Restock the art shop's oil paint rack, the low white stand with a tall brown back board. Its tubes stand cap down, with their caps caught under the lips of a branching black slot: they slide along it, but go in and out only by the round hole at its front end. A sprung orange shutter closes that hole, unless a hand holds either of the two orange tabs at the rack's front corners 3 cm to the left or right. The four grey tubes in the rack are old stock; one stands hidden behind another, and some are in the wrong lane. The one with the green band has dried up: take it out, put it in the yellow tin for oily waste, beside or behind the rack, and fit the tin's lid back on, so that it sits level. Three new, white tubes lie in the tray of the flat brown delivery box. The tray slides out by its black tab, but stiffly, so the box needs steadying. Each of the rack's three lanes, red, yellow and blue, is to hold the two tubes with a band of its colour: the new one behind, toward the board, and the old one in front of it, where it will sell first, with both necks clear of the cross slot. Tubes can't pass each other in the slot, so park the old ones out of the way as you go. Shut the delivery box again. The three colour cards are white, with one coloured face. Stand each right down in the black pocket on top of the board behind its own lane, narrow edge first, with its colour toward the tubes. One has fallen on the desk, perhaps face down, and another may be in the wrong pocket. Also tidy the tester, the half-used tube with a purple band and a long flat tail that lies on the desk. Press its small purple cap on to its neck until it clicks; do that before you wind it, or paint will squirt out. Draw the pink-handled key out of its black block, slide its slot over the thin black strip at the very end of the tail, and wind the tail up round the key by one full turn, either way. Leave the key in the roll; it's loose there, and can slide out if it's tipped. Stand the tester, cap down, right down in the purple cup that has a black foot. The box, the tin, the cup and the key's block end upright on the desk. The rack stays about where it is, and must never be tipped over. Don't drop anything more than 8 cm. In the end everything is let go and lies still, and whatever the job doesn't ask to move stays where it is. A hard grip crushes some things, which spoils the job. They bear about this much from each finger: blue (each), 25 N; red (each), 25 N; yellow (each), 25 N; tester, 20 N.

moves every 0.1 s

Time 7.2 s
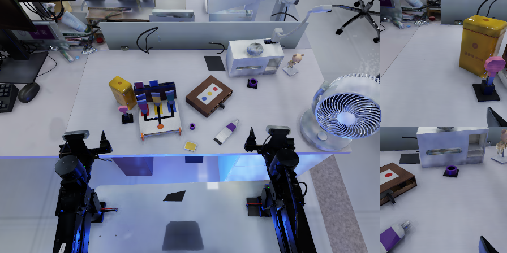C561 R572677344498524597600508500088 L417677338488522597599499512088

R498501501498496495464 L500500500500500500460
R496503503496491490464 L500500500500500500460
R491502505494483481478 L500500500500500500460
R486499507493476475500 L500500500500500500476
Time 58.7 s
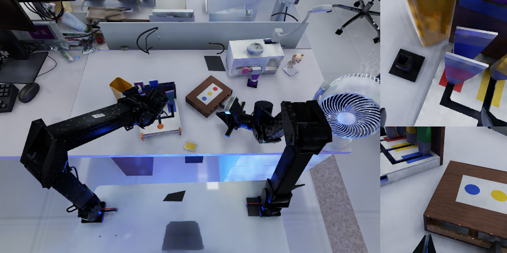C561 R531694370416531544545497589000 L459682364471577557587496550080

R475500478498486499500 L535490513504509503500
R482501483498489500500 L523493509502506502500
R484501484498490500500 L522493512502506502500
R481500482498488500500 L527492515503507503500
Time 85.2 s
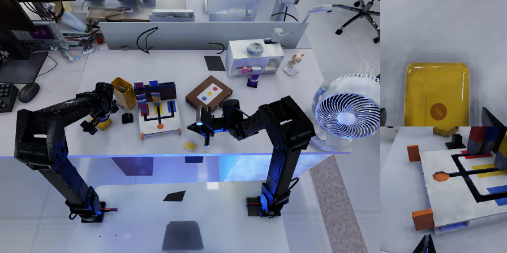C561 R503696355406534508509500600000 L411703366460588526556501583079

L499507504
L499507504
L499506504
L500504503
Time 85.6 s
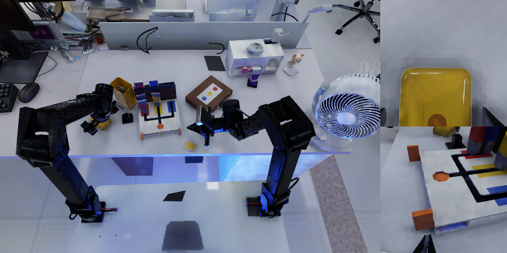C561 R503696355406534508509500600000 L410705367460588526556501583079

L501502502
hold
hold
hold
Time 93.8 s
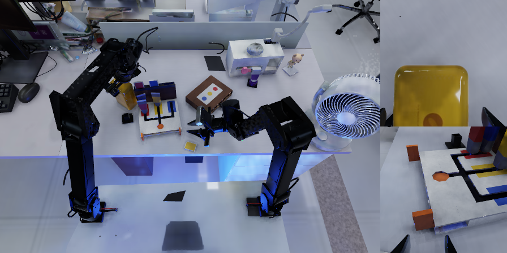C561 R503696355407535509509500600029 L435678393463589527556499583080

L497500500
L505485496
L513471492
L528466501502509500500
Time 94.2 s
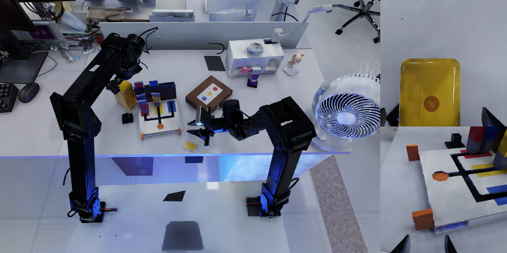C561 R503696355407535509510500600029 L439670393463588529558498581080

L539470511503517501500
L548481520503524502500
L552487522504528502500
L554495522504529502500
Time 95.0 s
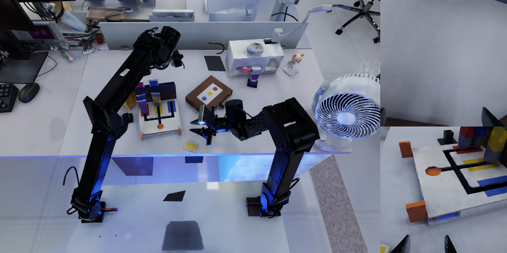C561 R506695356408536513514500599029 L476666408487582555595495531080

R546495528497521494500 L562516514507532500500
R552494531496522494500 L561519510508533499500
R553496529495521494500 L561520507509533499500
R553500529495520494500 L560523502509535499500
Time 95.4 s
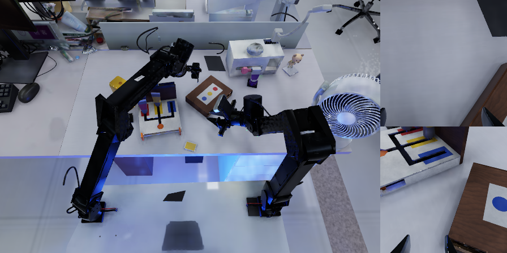C561 R526693369419545539543501590029 L500678411512578561599496486080

R552502530496521494500 L559522499510536498500
R547508527497520495500 L552526493509536499500
R542512524497518495500 L545526489509535499500
R529512518498513497500 L533515490508527498500
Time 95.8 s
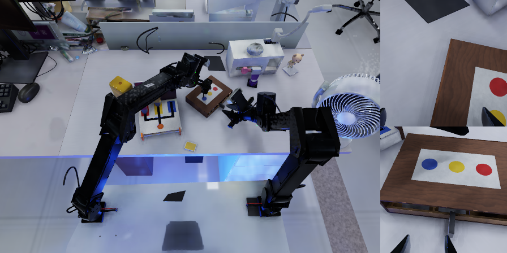C561 R543696379434552554564500577029 L516690408537574556584499446080

R519510512499509498500 L523507493506519497500
R508504507500505499500 L513498498504510497500
R504501504 L508495500503505498500
R502500503 L505495501502502498500
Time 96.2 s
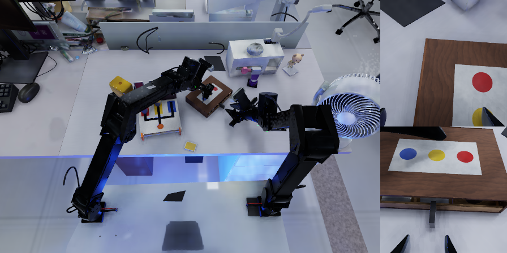C561 R546698381438554558568499573029 L519692407543572554578500437080

R501500502 L504495501501502498500
R501500502 L504495500501502498500
R501500502 L504495500
L503496501
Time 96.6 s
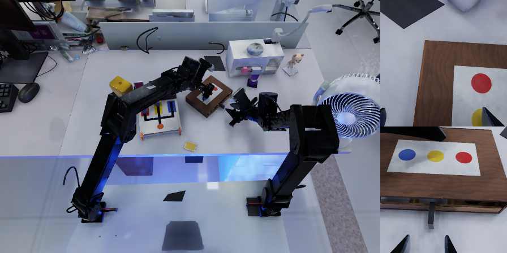C561 R546698381438553558568499573029 L520692407544572554577501437080

L502497501
L501497501
L501498500
L501498500
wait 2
L500499500500500500492
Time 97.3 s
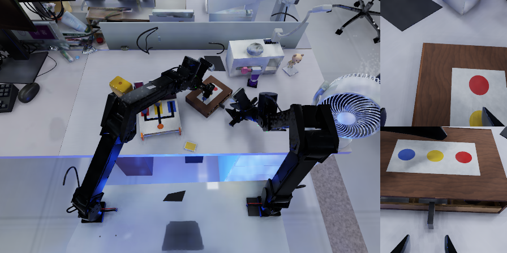C561 R546698381438553558568499573029 L520691407545571554577500436078

L500499500500500500492
L500500500500500500484
L500500500500500500484
L500500500500500500484
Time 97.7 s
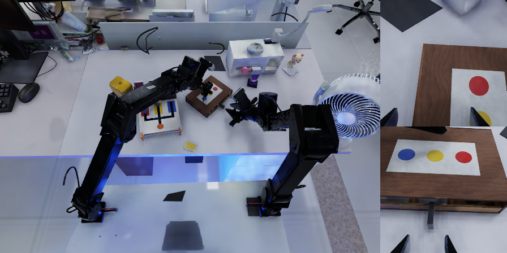C561 R546698381438553558568499573029 L520691407545571554577500436060

L500500500500500500484
L500500500500500500484
L500500500500500500484
L500500500500500500484
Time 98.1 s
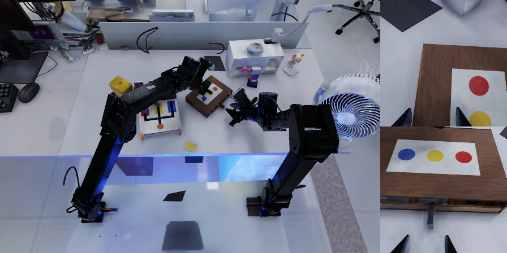C561 R546698381438553558568499573029 L520691407545571554577500436034

L500500500500500500484
L500500500500500500484
L500500500500500500485
L500500500500500500488
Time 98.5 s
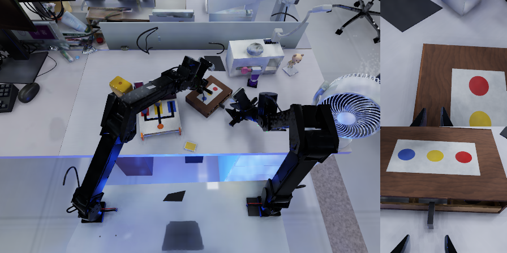C561 R546698381438553558568499573029 L520691407545571554577500436009

L500500500500500500491
L500500500500500500494
hold
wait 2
R495504505 L500506499
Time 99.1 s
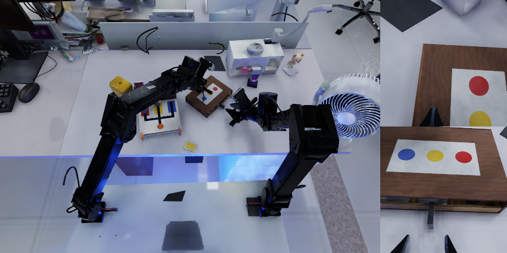C561 R546698382439553558568499573029 L520691407545571554577500436000

R492507508 L501510499
R492506507 L501510499
R493504506 L501509499
R493504507 L500511498
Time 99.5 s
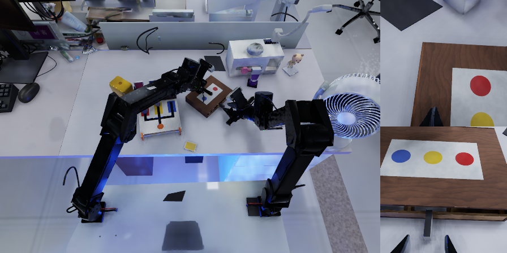C561 R543701384439553558568499573029 L520693407545570555577500436000

R493505506 L501511498
R496503504 L501509499
R496502503 L501509498
R495503504 L500509498
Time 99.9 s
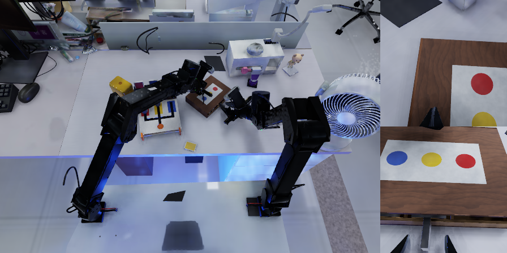C561 R542702386439553558569499573029 L520695407545570555577500436000

R494504504 L500509499
R495503504 L500508499
R497501503 L500507499
R498500501 L500506499
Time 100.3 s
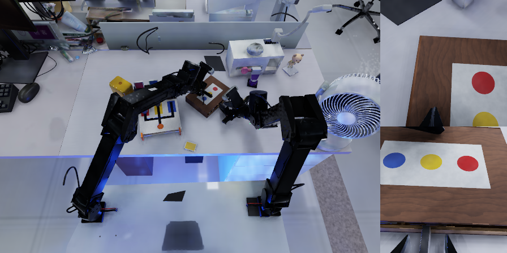C561 R540703387439553558569499573029 L520696407545570555577500436000

L500505499
L500505499
L500505499
L500504499
L500504499
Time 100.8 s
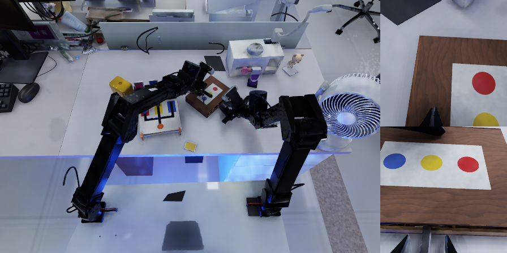C561 R540703387439553558568499573029 L521696407545570555577500436000

L500503498
L499503498
L499503498
L499503498
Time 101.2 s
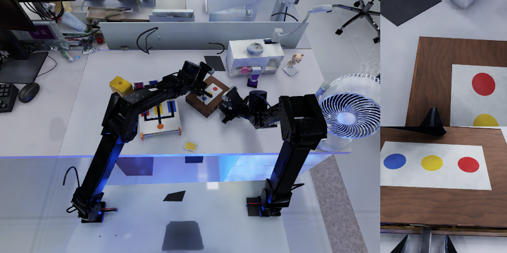C561 R540703387439553558568499573029 L521696407546570555577500436000

L499503498
L499503498
L499503498
L499502498
L499502498
R500500500500500500470 L499503498
R500500500500500500470 L499503498
R500500500500500500484 L499502499
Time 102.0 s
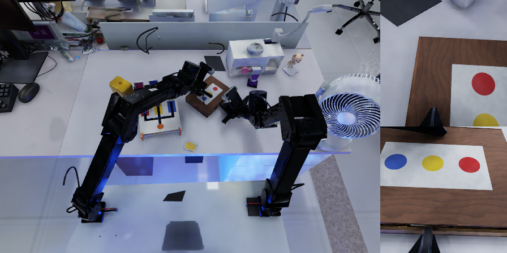C561 R540703387438553558568499573005 L521696407546570555577500436000

R500500500500500500495 L499502499
R501500500500500500495 L499502499
R501500500500500500495 L499502499
R505500496 L499502499
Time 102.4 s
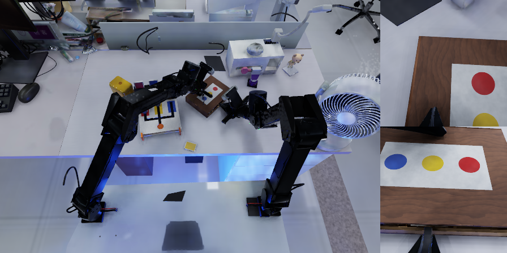C561 R540703387438553558568499573006 L521696407546570555577500436000

R509501492 L500502499
R515501483 L500502499
R521501478
R524501475
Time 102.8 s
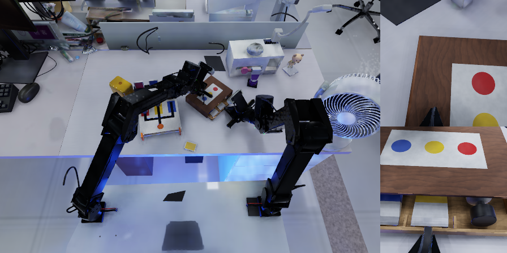C561 R546703381438553558569500573006 L521696407546570555577500436000

R525502475
R524502476
R521501478
R516501483
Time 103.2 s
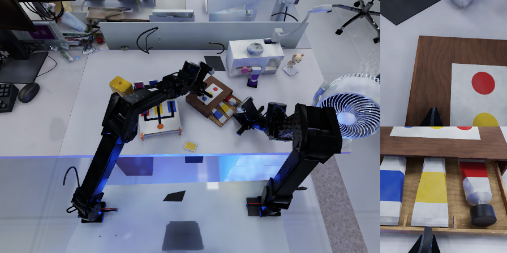C561 R554703374438552558568500573006 L521696407546570555577500436000

R513502486
R512502488
R511501489
R509501490
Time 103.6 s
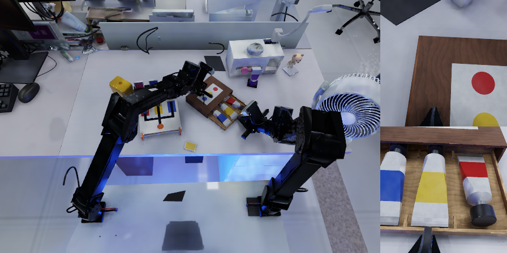C561 R558703370438552558568500573006 L521696407546570555577500436000

R508502491
R506501494
R505501494
R506501493
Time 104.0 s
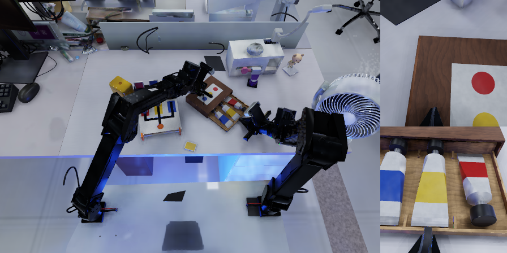C561 R560703368438552558568500573006 L521696407546570555577500436000

R507501492
R506501493
R504501495
R502501497
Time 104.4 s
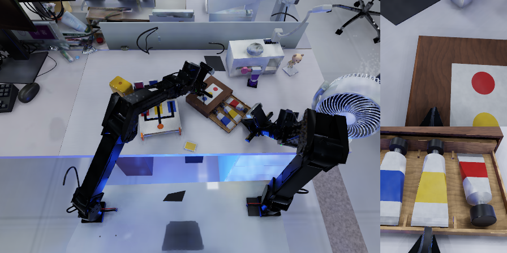C561 R561703367438552558568500573006 L521696407546570555577500436000

R502501498
R501501498
R501501498
R501501498
R501501498
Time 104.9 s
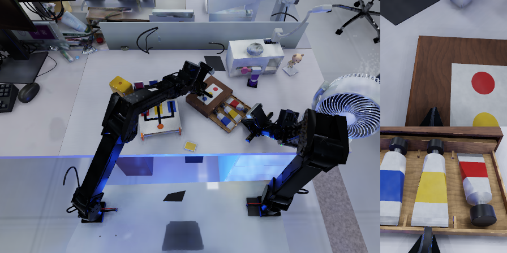C561 R561703367438552558568500573006 L521696407546570555577500436000

hold
hold
hold
R500501499499500499536
R500501500499500499536
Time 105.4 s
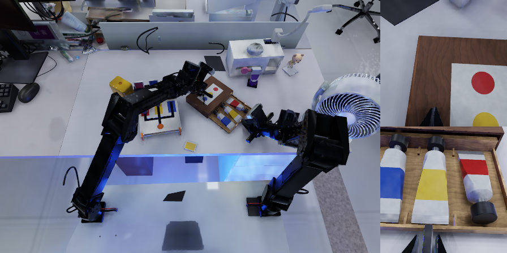C561 R562704366439554558568500573024 L521696407546570554576500436000

R499500501500500500526
R499498502501500501506
R499497502
R498498501
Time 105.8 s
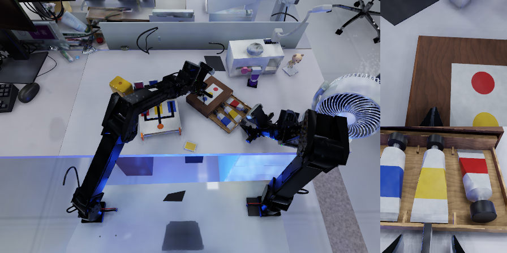C561 R562704366439554558568499573040 L521696407546570554576500436000

R499499501
R502486498
R504473494
R495472489496499497500
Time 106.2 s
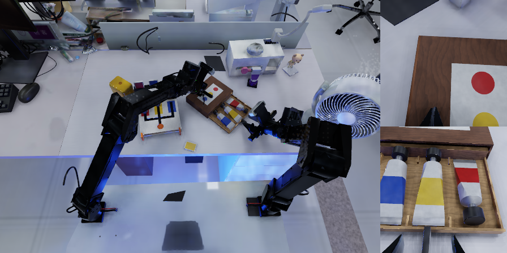C561 R563697366439553559569498572040 L521696407546570554576500436000

R485481486491499494500
R484489486490500492500
R492496491492502495500
R494504493493502496500 L499494501
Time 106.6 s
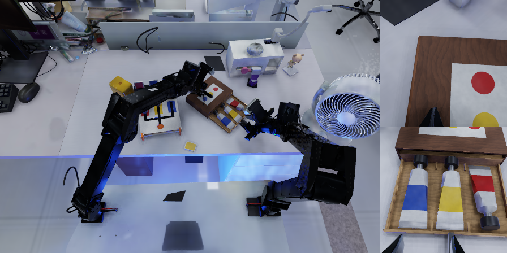C561 R558692362443562554568499574040 L521696407546570554576500436000

R493508494494502495500 L499489501
R493507495495501495500 L499486500
R495507496496501496500 L500484501
R496507496496501496500 L501482502
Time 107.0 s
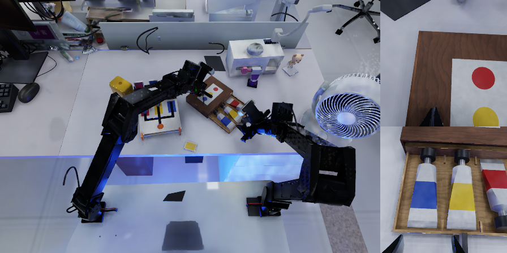C561 R555694360446567551568499573040 L520696406545572553577500436000

R496506496496501497500 L502479503502500498500
R496506496496502497500 L503476503503500497500
R495505496497502497500 L504474505504500496500
R497504497498501497500 L504474506504500496500
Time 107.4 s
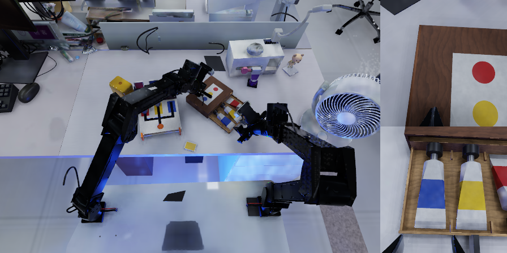C561 R553696359449571548568499573040 L519696405543575551577500436000

R500502499 L505474506505501495500
R502501499 L506474507506501495500
L507474507506501494500
L507474507506501494500
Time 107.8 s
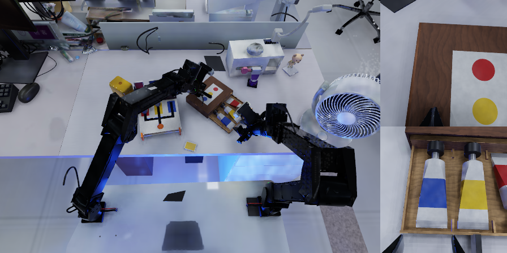C561 R553696358450572548568499573040 L519696405542575550577500436000

L507474507506501494500
L507476507505500495500
L506482506504500496500
L503490504502500498500
